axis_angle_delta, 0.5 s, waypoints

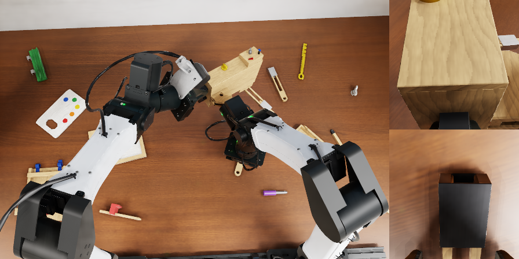R 283 -115 14, 2 -1 -100, -36 -93 0, 40. L 403 -2 195, 40 -75 -52, -88 -48 1, 14. Camera 27 32 896, 37 -2 -93, -5 -100 0

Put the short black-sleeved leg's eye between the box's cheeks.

right position: 0.0 0.0 0.3; rotation: 0.47 -0.35 -0.81 0.3; gripper: 0.0
left position: 0.0 0.0 0.0; rotation: 0.31 0.94 -0.15 0.1; gripper: 0.0
